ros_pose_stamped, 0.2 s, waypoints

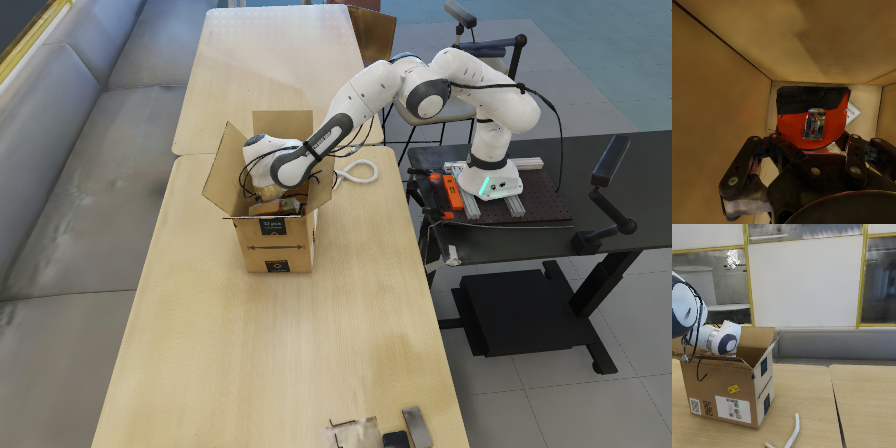R 684 224 68, -19 30 -94, 98 1 -19, 72. Camera 578 1097 1104, -4 -67 -74, -100 6 0
pose: {position: {x: 0.6839, y: 0.2242, z: 0.0681}, orientation: {x: -0.703, y: -0.688, z: -0.037, w: 0.174}}
gripper: {position: 0.0723}

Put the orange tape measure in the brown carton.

pose: {position: {x: 0.6936, y: 0.2294, z: 0.0432}, orientation: {x: -0.717, y: -0.677, z: -0.034, w: 0.162}}
gripper: {position: 0.0322}
